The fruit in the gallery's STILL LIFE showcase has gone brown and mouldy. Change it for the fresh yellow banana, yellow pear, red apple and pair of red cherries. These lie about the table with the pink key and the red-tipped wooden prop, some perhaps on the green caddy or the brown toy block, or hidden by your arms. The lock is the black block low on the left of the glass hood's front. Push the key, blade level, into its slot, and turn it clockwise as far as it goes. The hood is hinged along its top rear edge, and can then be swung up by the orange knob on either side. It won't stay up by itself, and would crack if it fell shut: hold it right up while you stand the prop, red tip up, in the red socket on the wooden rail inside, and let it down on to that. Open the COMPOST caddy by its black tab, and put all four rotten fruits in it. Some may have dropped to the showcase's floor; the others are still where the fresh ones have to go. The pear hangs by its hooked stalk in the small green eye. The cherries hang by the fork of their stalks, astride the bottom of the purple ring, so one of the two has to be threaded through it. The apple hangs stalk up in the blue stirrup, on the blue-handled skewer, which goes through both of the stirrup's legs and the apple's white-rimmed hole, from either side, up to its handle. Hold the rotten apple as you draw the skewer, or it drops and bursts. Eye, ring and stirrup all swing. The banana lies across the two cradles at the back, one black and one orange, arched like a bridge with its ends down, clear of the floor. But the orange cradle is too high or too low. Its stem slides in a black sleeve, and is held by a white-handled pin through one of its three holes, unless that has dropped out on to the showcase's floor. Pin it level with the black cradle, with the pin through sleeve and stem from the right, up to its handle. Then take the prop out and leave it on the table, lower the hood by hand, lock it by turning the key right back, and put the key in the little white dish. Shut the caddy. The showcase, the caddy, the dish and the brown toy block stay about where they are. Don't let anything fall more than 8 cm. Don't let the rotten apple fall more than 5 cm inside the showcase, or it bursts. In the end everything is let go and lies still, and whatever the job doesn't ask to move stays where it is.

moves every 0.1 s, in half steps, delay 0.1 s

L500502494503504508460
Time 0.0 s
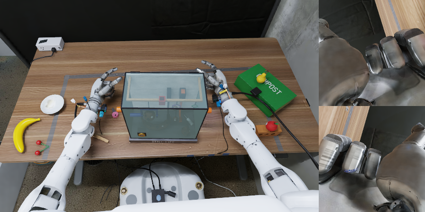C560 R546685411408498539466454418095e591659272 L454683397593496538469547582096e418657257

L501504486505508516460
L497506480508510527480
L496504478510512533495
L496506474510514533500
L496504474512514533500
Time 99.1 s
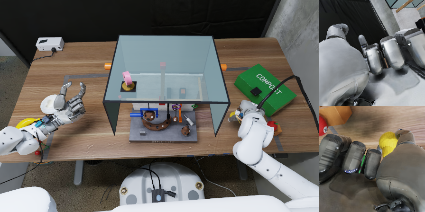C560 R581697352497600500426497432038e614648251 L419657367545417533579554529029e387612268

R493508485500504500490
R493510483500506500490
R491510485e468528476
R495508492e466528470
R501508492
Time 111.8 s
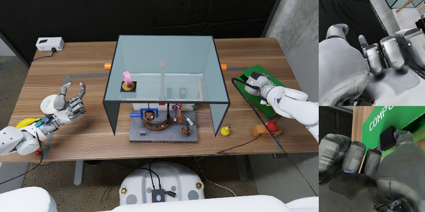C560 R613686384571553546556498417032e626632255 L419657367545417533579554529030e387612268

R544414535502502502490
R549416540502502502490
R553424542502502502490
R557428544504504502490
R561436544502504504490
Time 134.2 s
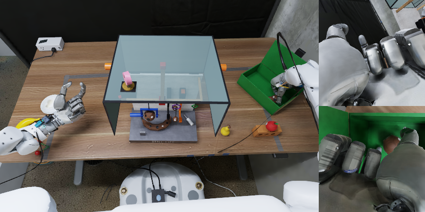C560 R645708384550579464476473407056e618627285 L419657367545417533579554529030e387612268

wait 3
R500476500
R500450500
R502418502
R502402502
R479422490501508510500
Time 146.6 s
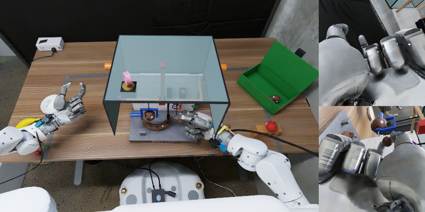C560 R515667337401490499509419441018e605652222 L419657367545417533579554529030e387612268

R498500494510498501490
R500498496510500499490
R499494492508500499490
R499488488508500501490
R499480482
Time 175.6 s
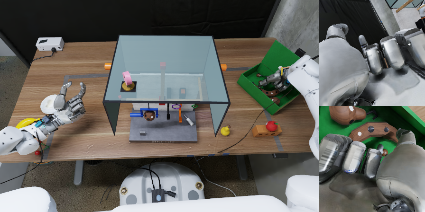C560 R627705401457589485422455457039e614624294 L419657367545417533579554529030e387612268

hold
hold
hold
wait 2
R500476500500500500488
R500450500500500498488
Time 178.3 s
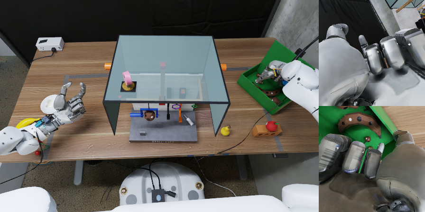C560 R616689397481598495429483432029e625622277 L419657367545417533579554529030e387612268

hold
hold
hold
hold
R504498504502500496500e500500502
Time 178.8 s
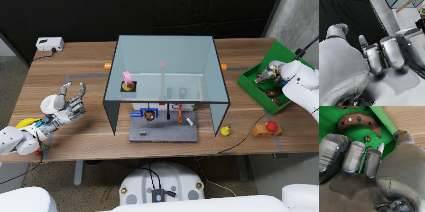C560 R616689397481598495429483432029e625622277 L419657367545417533579554529030e387612268

R513490517507496488500e500498502
R524478536516490475500e502494504
R530464554525482464500e502490504
R530450564529476456500e504488504
R517438569534470448500e504486504
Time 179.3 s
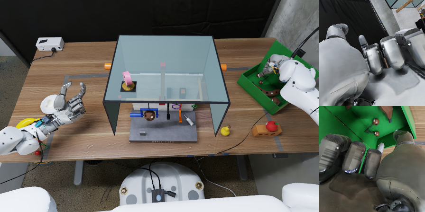C560 R621682408506599511437512423029e625621278 L419657367545417533579554529030e387612268

R497430570538462443500e506484504
R465430564538452443500e506482502
R434436551536444442500e508480503
R408452530534438442500e508480501
R384478502530430444500e508480499
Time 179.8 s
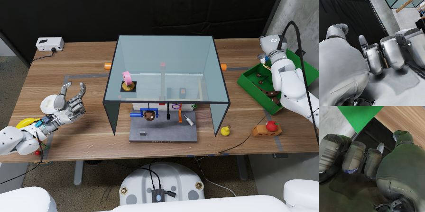C560 R612666422536578551488558420029e626617278 L419657367545417533579554529030e387612268

R366510470522426449500e508480495
R366540436515426455500e509480493
R372566407507424460500e511480493
R390592378498426466500e509480491
R416600362492430471500e509482489
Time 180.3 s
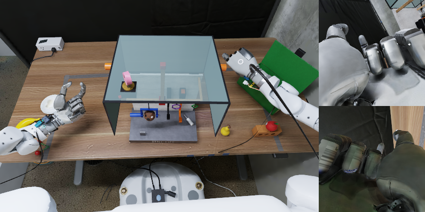C560 R573676404510554583567558454029e628613277 L419657367545417533579554529030e387612268

R442602352488438475500e509484489
R464594353485446481500e509484489
R480582362483454485500e507488488
R494564385485464489500e505490490
R504544416489476491500e505492492
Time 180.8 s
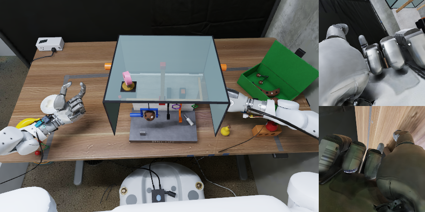C560 R562698368481565574590541487029e630610275 L419657367545417533579554529030e387612268

R506526448492486493500e502494494
R503506480e502496498
hold
hold
hold
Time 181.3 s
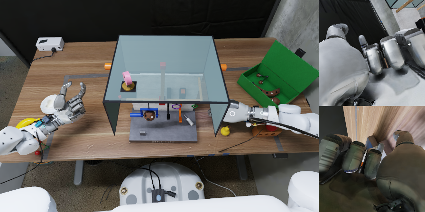C560 R562702361479568570592538491029e630609274 L419657367545417533579554529030e387612268

hold
R494498494498492498500
R489498487496486494500
R481494483497478488500
R473488478497472486500
R468484476497470486500
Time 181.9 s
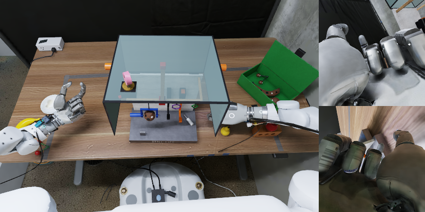C560 R561703356475572565595532501029e630608275 L419657367545417533579554529030e387612268

R468484476497470484500
R466486472497470484500
R464484469497470484500
R462484469497470484500
R460482473497468486500
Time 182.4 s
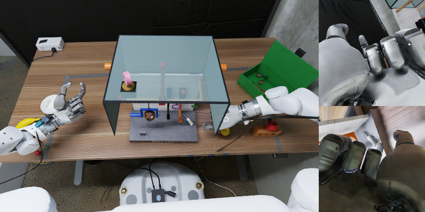C560 R553701346471580552595516528029e628606282 L419657367545417533579554529030e387612268

R455482483497470486500
R456484495499476486500
R462486499501480490500
R470490504500484494500
R475492508498488494500
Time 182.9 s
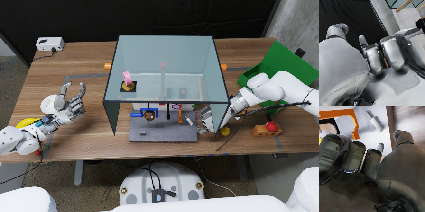C560 R545698343470584545588507547029e624606290 L419657367545417533579554529030e387612268

R479494509498492494500
R481494509500492496500
R483496507500492496500
R485498507498492496500e482486531
R483498507498492496500e480482531
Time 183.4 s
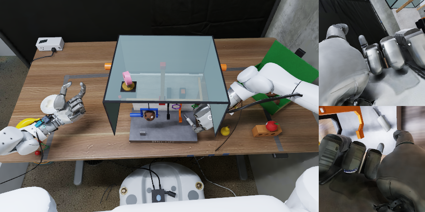C560 R540698344470586541584504553029e620606296 L419657367545417533579554529030e387612268

R491496507500496496500
R496494506
hold
hold
hold
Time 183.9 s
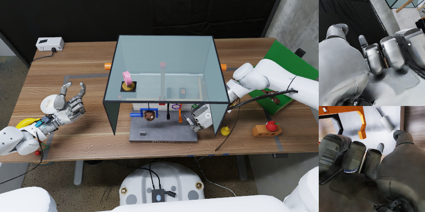C560 R539697345471587541584502555029e617605300 L419657367545417533579554529030e387612268

R493518510500498500500
R489532517500496502500
R489528511
R491526507500498500500
R491522509
R493520508500498500500e483496519
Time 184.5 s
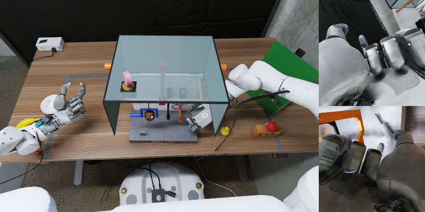C560 R537703349470586541582502557029e614607303 L419657367545417533579554529030e387612268

R496516504e487490517
R499512508
R497510510
R495512508
R496514506
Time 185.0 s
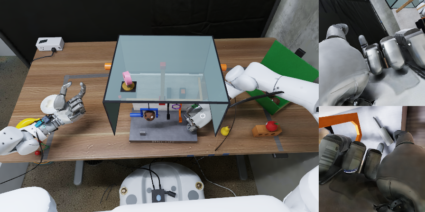C560 R536706350470586540582502557029e611607306 L419657367545417533579554529030e387612268

R496512504
R498506500e491492509
R498504500e493490508
R500504500
R500504500
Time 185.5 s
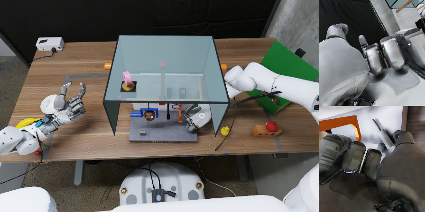C560 R536707351469586540582503557029e610606307 L419657367545417533579554529030e387612268

R500504500
R500504500
R500504500
R500504500
R500504500
R500504500
R500504500
R500504500
R500504500
R500504500500498500472
R500504500500498500472
R500502498500500500492
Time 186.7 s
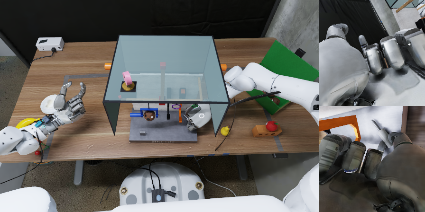C560 R535708351469586540582502558011e610606307 L419657367545417533579554529030e387612268

R500500498500500500492
R502500498498500500492
hold
hold
hold
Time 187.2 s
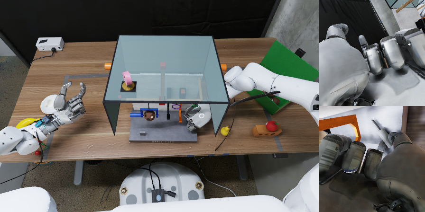C560 R535708351469586540582503558011e610606307 L419657367545417533579554529030e387612268

hold
R499486484 L508508495503504508469
R500470468 L519516489507510517469
R498468450 L527520484510514525500
R498474440 L531524482512516529500
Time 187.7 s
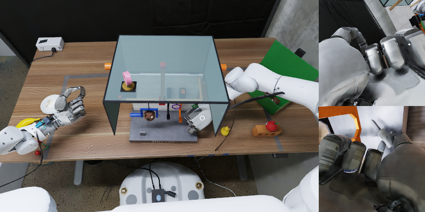C560 R536705345470587539582502557011e614604304 L422660364556421526574561527000e387612269

R499480432 L529522484514518529500
R499482430 L527520486516518531500
R499482434 L527518486516516531500
R498482438 L527518486516516529500
R498482440e526480466 L525518484516516529500
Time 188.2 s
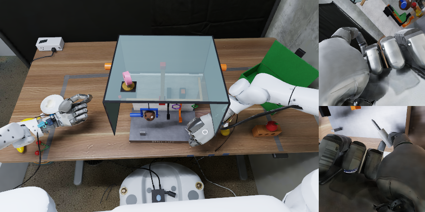C560 R535701329470587539582502558011e621602296 L429666360576436508560576525000e387611270

R498482440e524480466 L525518486516516531500
R497478454494504504492 L523516486516516529500
R496478470487510507492 L521514487518516529500
R497482490481518511492 L523518486518518529500
R496482500473522512492 L523516486516518529500
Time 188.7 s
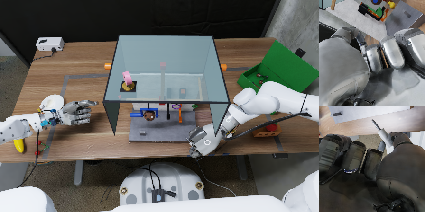C560 R535696317468589533585511551011e626599289 L436673354592463485540587529000e386608270

R498484506471524512492 L525516486516516529500
R496486506473522512492 L523514486518516529500
R496486504473522512492 L523514486518516529500
R498484504473522512492 L523514486518516529500
R500484502473524514492 L525512484518516529500
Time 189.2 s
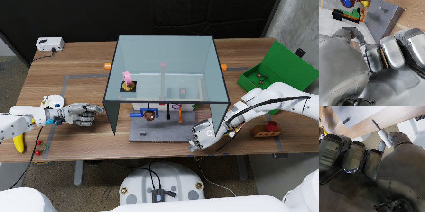C560 R534692317463591517591531527011e626601289 L443680350594493467520591537000e385603268

R500484500473524514492 L525512484518516527500
R504486500473524514492 L523512484518516527500
R504486502473524514492 L523514482518516529500
R506486502473524514492 L525514482518516529500
R506484502473522514492 L527512482518516527500
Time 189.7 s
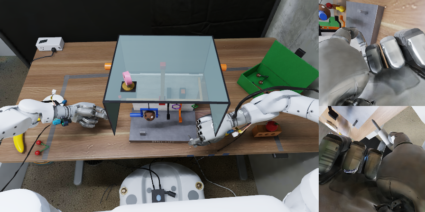C560 R533687318453588504588547498011e626603287 L449686344586525454502587550000e383599265

R506484502473522514492 L527512480520516527500
R506484504473524514492 L526514478520516527500
R506486506473524516492 L526514476518516527500
R508486507473522516492 L526514474518516527500
R508488507473522516492 L528514472520516527500
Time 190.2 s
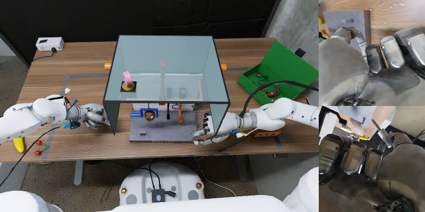C560 R534683319442581494579554472011e627605285 L455691339570551450489577563000e382597261

R505486508473522518492 L528514472520516527500
R508488507473520518492 L528514470520516525500
R508488507473520518492 L530514470520516525500
R507488509473522518492 L530514466520516525500
R509488509475522518492 L530514466522516526500
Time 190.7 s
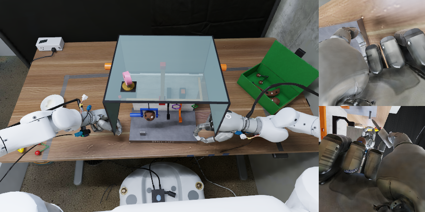C560 R535679321428568488562555444011e627610283 L460697332546576453481560578000e382596259

R514492505475522518492 L531514464522518524500
R514492507475522520492 L531516460520518523500
R514494505473522520492 L533516462520518523500
R514494505473522520492 L537516462521520521500
R512494505473520520492 L541512465523520520500
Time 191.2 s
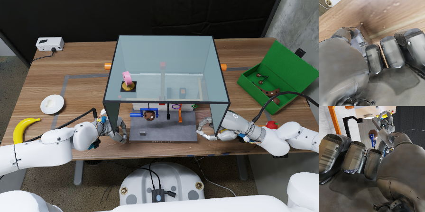C560 R538675324415552489540549422011e627617276 L465700326520592467481536591000e382598261

R513494509475520520492 L541510465523522518500e515514549
R513494509475520520492 L540506469523524516500e518512553
R513492509474520522492 L537494489527524518500
R511492509474518522492 L536486499529524516500
R511494509474518522492 L541498483525526514500
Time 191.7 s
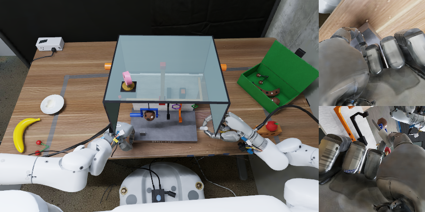C560 R542672327406532496516534407011e627622271 L472701322498599489494511599000e386603271

R513496511472518522492 L537498487525526514500
R511494511472518522492e502516470 L539498491525526514500
R511494511474518522492e502516466 L541498493525526512500
R513494509474518522492 L542500495525528512500
R513498509472516522492 L538504495525526516500
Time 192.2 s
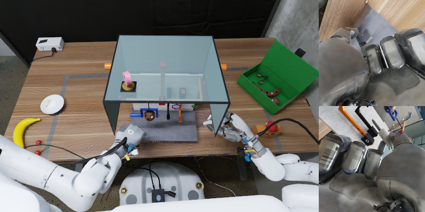C560 R546670332401511508493510401011e627626265 L481698323487597519518484597000e395610284

R513496511472516524492 L531514492525522518500e514572479
R515496513474516522492 L533518490527524518500e521566487
R513496513474516522492e504506472 L535520490529526518500e530556502
R515494515474516524492e504504470 L533522490525524518500
R515498513474516524492 L534516498525522516500
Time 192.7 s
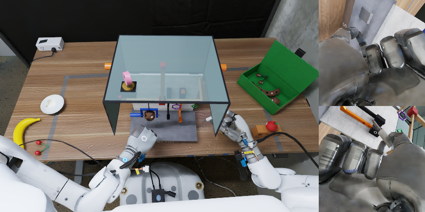C560 R550668337403494522479484404011e628626261 L489698324480587546540465585000e399622283

R511498513472514524492 L540508505527522514500e513536487
R509494517474514524492 L540508505527524516500e500536470
R505494518474514524492 L524516502525520516500
R500494522474514524492 L522518504525518516500
R496494522474512524492 L531510508527520516500e507524484
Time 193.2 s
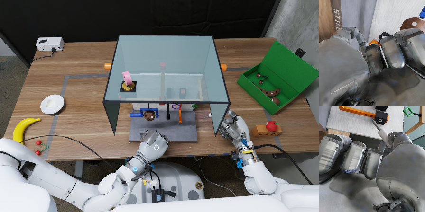C560 R552668341409481537473458413011e629626259 L497698326481571568558452566000e403628283

R494494522474512524492e503500488 L535508509527522516500e505522484
R490494523476512524492e501502488 L528512506525520516500
R490496521476512526492 L528514508525520516500
R486498523474512526492 L535504513527522514500
R482496525474512526492 L537504513529522514500
